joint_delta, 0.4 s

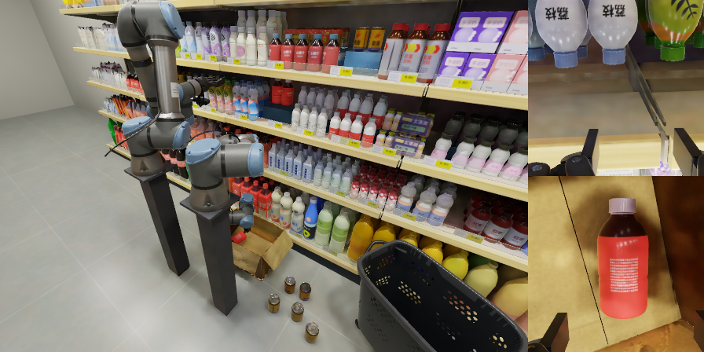R joints -49 -198 -94 34 100 -129, 369 2 172, 4 27 -96, 17 95 28, 88. L joints -56 -106 -149 80 59 177, 513 221 1052, 100 6 7, -6 100 0, 55. Camera -455 -775 1298, 69 49 -54, 58 -81 0

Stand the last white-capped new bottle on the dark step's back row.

R508478533489498508499 L500500500500500500499
